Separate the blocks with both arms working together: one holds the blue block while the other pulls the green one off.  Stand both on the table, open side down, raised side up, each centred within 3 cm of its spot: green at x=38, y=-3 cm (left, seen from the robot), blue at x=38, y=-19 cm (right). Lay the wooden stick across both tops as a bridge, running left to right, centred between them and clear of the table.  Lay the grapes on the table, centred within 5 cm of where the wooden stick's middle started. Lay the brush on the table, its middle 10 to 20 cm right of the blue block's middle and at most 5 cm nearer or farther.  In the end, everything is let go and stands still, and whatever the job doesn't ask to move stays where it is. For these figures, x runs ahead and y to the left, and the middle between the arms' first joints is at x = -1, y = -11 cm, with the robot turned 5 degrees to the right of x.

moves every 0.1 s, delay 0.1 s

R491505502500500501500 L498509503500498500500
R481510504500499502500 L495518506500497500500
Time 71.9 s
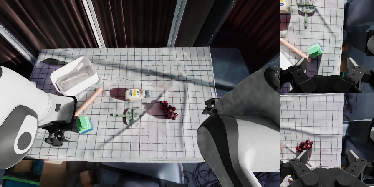C567 R556644279498600500501500400085e558557161 L433643278502600498502498400085e431557161

R464519508500498505500 L491535512500492500500
R449526511500496509500 L486550516500487501500
R438534512500495512500 L482563519500483501500
R433539512500494515500 L480570520499481501500
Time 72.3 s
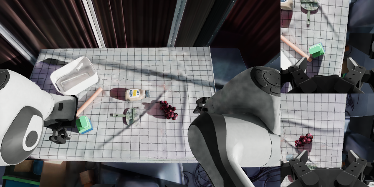C567 R547648281493600500504500400085e559556165 L432650281502600500509500400085e431556166

R432541513499493516500 L479572521499480501500
R432541513499492517500 L480572521499480501500
R433540514498492517500 L482566521499481502500
R434540515498491518500 L484561519499482502500
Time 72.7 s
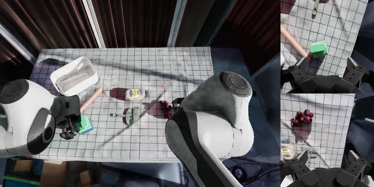C567 R526658285477597498511500401085e560552177 L426669287501600501527501404085e432551181

R435539516498491518500 L486552517499485502500
R435538518498491518500 L488546515499488501500
R435538520498492517500 L490536513499491501500
R434539521497492517500 L491529512499493501500
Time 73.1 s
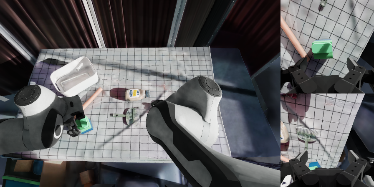C567 R506669287460591492519500402085e558550194 L423683291500600501540501408085e431550197

R434540522497492516500 L494519510499495501500
R433540523497491516500 L495512507499497501500
R433541524497491516500 L497507505
R432541523496491516500 L497504504
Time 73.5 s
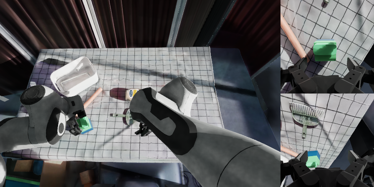C567 R487679290446583485526500403085e549553213 L422688293500600500543500410085e431550204

R430541522495491517500 L497503503
R428540521495491518500 L497504503
R428539521495491518500 L498504502
R429539521495491518500 L498503502
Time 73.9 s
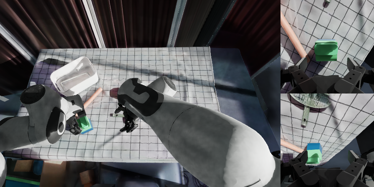C567 R467690295435572477534500406085e538561231 L421689293500600500544500410085e431550205

R434536520495492516500 L499502501
R440533520495493515500
R448528518496495513500
R455523517497497511500
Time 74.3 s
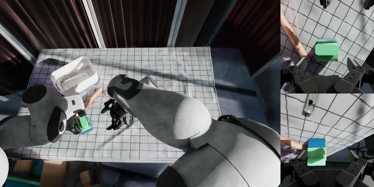C567 R449700298429562467541500409085e529574245 L421689294499600500544500410085e431551206

R465517514498498508500
R472512511499499507500
R481506508499499505500
R489501506499500504500
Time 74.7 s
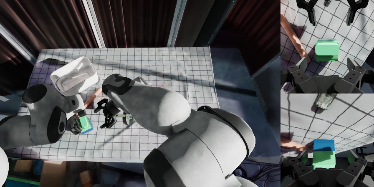C567 R439706301426557464543500410085e525583252 L421689294499600500544500410085e431551206

R494499504499500503500
R497498502500500503500
R497497501
R498498500
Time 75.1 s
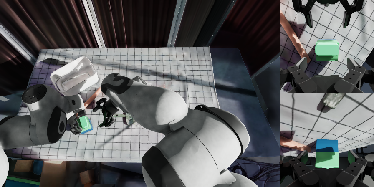C567 R437706302425556464544501410085e525585254 L421689294499600500544500410085e431551206

R498498500
hold
hold
hold
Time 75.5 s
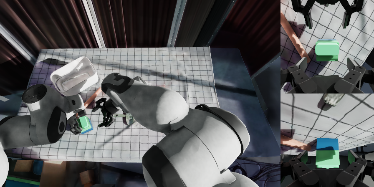C567 R437706302424555464543501410085e525585254 L421689294499600500544500410085e431551206

hold
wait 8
R494506497 L500509499
R488511494 L501517499
R480517491500501500500 L501527500501501500500
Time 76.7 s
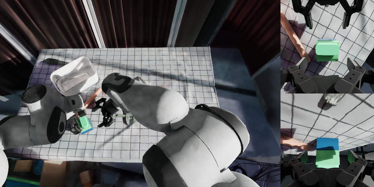C567 R436706302424554464544501410085e525585254 L421689294499600500544500410085e431551207

R474523489 L501536501
R473525490 L501540502
R473525491 L502540502
R478521494 L502534503
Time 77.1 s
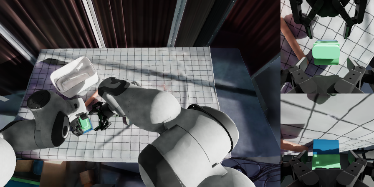C567 R430710298423552463543501410085e522589255 L421696293499600502544502410085e430552212

R483517497 L502528504
R489512501 L502519505
R494508503 L502513505
R497505504 L501508506
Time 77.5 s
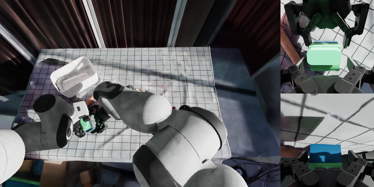C567 R425714295423552463543500410085e520592256 L421703292499600501544501410085e429553219

R498504503 L501506506
R499504503502501498460 L501506506499501500460
R499504501501501498460 L501506506499501500460
R499503500501500499460 L501506505499501500460
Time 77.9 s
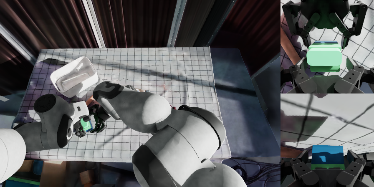C567 R425715296423553464543501410078e519593256 L421703293499600501544501410077e429554219

R499502499500500499460 L502505504499501500460
R500501500500500499460 L501503502500501500460
R500501500500500500460 L502503501500501500460
R500501499500500500460 L502503500500501500460
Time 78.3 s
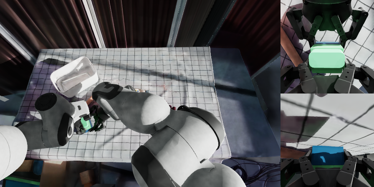C567 R425715296424554465543501410059e519593256 L421704294499600501544501410059e429554221

R500501499500500500460 L502503500500501500460
L502503500
L502503500
L502503500
L502503500
L502499500
L502494500
L502486500
L502477500
L502464500
L502452500
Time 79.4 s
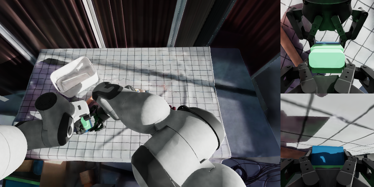C567 R425715297423554465542501409059e519593256 L421704294499600500543501410059e429554220

R501502499 L502441499
R501502498 L502435497
R501501498 L502440496
R502501499 L502448492
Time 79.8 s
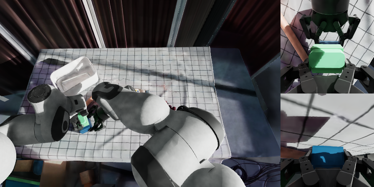C567 R424715297423554465542501409059e519593256 L421692296499600500543501410059e430552211

R502501499 L501465490
R502501500 L501479489
R502501500 L501489489
R502501500 L501494489
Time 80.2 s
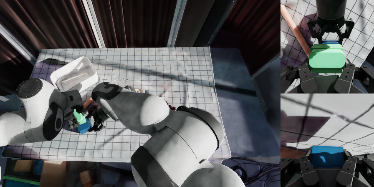C567 R424715296423554465542502409059e518593256 L421682296499600502543502410059e431550202

R502501500 L501495490
R502501500 L501494490
R502501500 L501494491
R502501500 L501494493
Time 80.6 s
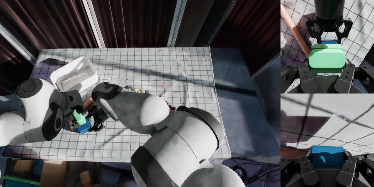C567 R424715296423554465542502409059e518593256 L421682295499600500543501410059e431550201

R502501500 L501496495
R502501500 L501498497
R502501500
R502501500
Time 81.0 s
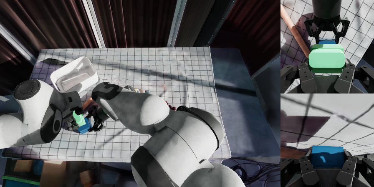C567 R424715296423554465542502409059e518593256 L421681293499600501543501410059e432550198

R502501500
R502501500 L500501502
R502501500 L500501502
L500501502
L500501502
L500501502
L500501502
L500501502
L500501502
L500501502
L500501502
L500501502
L500501502
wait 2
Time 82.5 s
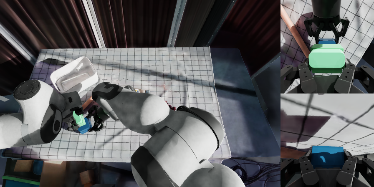C567 R424715296423554465542502409059e518593256 L421681294499600501543501410059e432550198

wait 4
R503491499
R505481499500501499490
R521473498500506499490
R537466497500510499490
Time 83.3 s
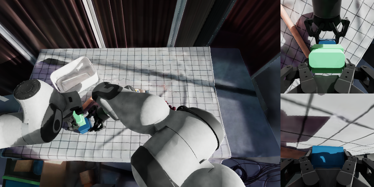C567 R425715296423554465542501409059e519592255 L421681294499600500543501410059e431550199

R556465495500517500490
R569466493500521501490
R577471490500524500490 L508504499500502500490
R580475487500525500490 L517508498500503500490
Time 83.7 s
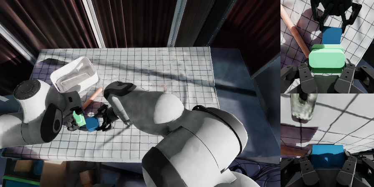C567 R440712298419554476529501404059e526583253 L421681294499600501543501410059e432550199

R579476485501525500490 L531515495500508500490
R577477485501525500490 L541521493500512500490
R576477486501525500490 L552528490500517500490
R576477488501525500490 L558532488500520500490
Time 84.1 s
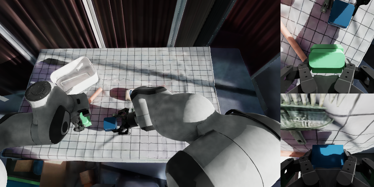C567 R464711296416554496505500400059e536573248 L430684294499600501535501406059e432550201

R575476489501525500490 L561534488499522500490
R574476491501525501490 L562534488499522500490
R570476492502524502490 L558534489499521500490
R566477493502523503490 L554534490500520500490
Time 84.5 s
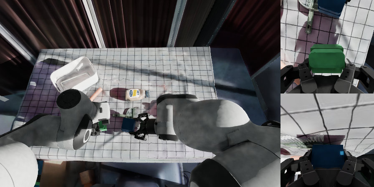C567 R488710293419557516481500402059e544566242 L448693291500600501514501401059e435551208

R558482494502520503490 L545534492500518500490
R551486495502518503490 L537535494500516500490
R537494497503513503490 L526534497500512501490
R526501500503510503490 L518533500500508501490
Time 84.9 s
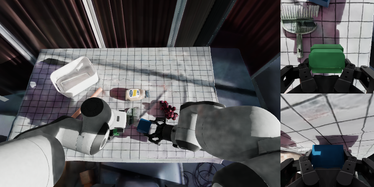C567 R507710291424557530463500407059e550563239 L462702288501600501496501400059e438553217

R513505502502506503490 L510528502500505501490
R504508504502504503490 L506524502
R498507506502503503490 L503518503
R496505508502503503490 L502513503
